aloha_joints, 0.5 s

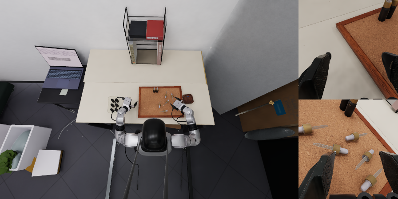R joints -10 -47 0 -16 12 21 42, 323 -164 89, 68 56 -47, 73 -57 38, 58. L joints -13 33 15 -31 -21 63 -32, 324 174 98, 79 -41 -46, -46 -89 1, 66. Camera -28 23 1045, 36 2 -93, 1 -100 -1
[-0.226, 0.572, 0.255, -0.544, -0.358, 1.106, -0.558, 0.81, -0.172, -0.813, -0.004, -0.281, 0.202, 0.369, 0.730, 0.71]

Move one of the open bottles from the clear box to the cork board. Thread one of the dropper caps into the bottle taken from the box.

[-0.207, 0.672, 0.487, -0.523, -0.380, 1.328, -0.549, 0.81, -0.423, -0.926, 0.206, -0.088, 0.012, 0.152, 0.895, 0.70]
